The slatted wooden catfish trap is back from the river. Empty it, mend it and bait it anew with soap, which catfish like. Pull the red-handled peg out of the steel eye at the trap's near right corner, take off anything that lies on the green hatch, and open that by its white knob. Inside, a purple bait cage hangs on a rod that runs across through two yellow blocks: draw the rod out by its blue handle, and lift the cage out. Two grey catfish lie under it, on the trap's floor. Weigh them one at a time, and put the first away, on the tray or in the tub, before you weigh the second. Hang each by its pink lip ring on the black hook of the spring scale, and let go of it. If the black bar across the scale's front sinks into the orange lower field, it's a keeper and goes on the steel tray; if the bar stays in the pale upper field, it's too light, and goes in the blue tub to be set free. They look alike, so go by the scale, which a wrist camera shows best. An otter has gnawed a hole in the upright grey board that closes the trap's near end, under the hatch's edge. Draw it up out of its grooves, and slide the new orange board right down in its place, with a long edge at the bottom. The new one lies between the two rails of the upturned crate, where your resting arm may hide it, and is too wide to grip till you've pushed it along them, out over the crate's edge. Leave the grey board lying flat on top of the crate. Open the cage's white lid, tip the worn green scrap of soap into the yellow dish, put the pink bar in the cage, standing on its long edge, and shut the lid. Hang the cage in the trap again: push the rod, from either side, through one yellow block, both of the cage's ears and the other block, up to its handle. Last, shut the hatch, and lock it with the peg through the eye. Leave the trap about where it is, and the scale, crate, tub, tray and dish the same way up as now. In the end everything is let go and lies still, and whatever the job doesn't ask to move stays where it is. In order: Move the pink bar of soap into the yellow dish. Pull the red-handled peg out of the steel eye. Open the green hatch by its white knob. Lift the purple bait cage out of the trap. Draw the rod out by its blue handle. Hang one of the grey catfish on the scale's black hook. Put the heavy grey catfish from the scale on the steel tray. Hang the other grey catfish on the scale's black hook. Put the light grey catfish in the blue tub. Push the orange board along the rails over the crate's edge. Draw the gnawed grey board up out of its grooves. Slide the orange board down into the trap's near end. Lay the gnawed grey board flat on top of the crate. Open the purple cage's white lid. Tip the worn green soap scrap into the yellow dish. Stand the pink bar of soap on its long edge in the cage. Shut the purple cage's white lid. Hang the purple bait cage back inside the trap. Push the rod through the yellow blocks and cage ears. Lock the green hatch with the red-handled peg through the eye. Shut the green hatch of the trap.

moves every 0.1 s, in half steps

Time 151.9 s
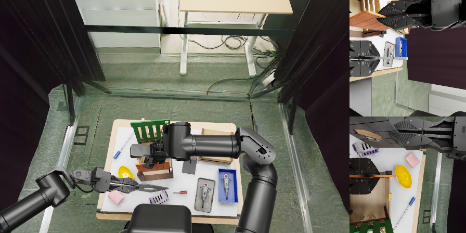C562 R466760322461592496490500599006e567680305 L460756297588547496496500400005e355692242

R499514502
R501512503
R501514503
R499514502
R500512500
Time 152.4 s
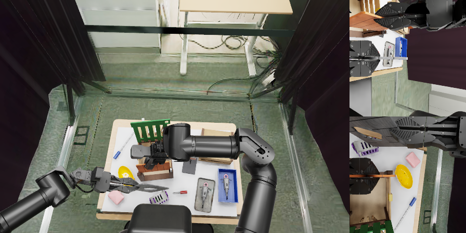C562 R467763322461592496490500599006e567682305 L460756297588547496496500400005e355692242

R502506501
hold
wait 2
R499530502
R499560502
R502576501
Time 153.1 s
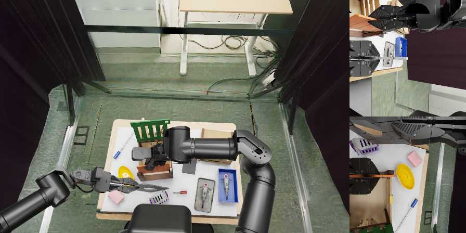C562 R466769322461592496489500599006e567685305 L460756297588547496496500400005e355692242

R502574501
R500568500
R500560500e498542495
R503548499e500538494
R501538498
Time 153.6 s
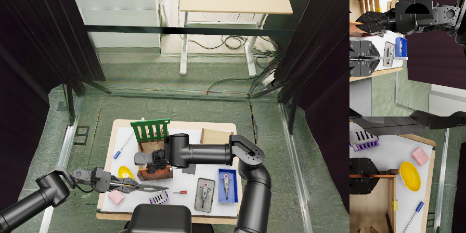C562 R467785323461592496490500599006e566695304 L460756297588547496496500400005e355692242

R500530500
R500528500
R501522498
R501514498
R500514500
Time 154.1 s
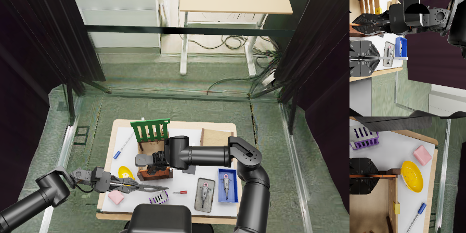C562 R466790322461592496490500599006e565698303 L460756297588547496496500400005e355692242

R500516500
R501518498
R501518498
R500512500
R500506500
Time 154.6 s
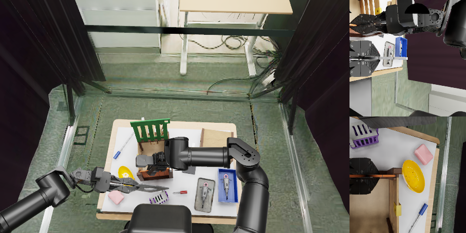C562 R466793323461592496490500599006e565699303 L460756297588547496496500400005e355692242

R502502501
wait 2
R500502500502500501521
R500502500502500501521
R501502498500500500517
R501500498498500499507
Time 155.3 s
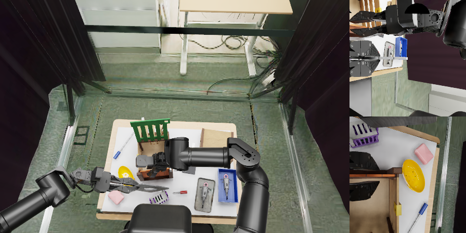C562 R466793323461592497490499599024e565699303 L460756297588547496496500400005e355692242

hold
hold
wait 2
R513460499501500503500
R525418501
R548406510502504516500
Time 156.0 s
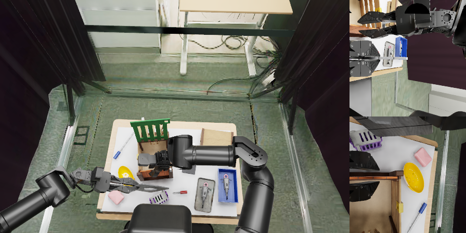C562 R470783322459591496490500599025e572695301 L460756297588547496496500400005e355692242

R564416507501506526500
R587432504498510527500
R582430504502508529500
R577432495502508529500e615498403
R567432487500508528500e597500400
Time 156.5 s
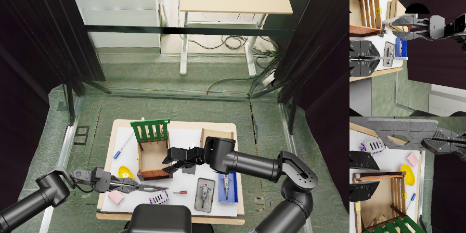C562 R488767322439579499496499600025e600691285 L460756297588547496496500400005e355692242

R543434467499508525500
R524434456500508523500
R497430435500506522500
R488432427501506520500
R479430417501502520500
